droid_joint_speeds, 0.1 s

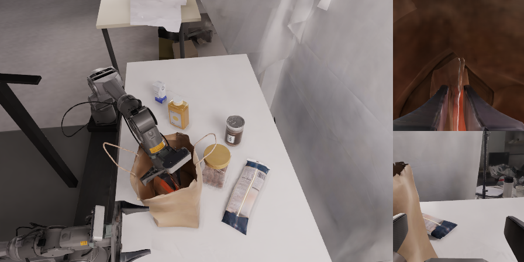R joints 15 1 0 3 9 2, 186 -306 218, 100 -1 -4, -1 -100 -9, 100. L joints -62 120 -120 3 61 -6, 275 -170 191, 29 -42 -86, -83 -56 -1, 13. Camera 289 -554 902, 9 63 -77, 99 -14 0

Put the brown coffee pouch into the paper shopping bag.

[0.00, 0.00, 0.00, 0.00, 0.00, 0.00, 0.00, -0.01, 0.04, -0.08, 0.03, 0.06, -0.01, 1.00]
